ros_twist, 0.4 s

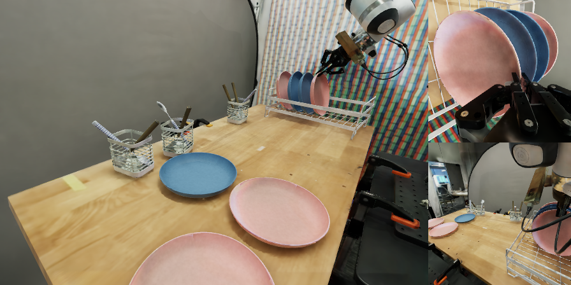R 519 -446 226, 68 -5 -73, 73 -8 68, 6. Camera 230 630 319, 59 -69 -42, -75 -66 3

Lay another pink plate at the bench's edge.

twist: {linear: {x: 0.019, y: -0.001, z: 0.117}, angular: {x: 0.00, y: -0.04, z: 0.00}}
gripper: {position: 0.000}
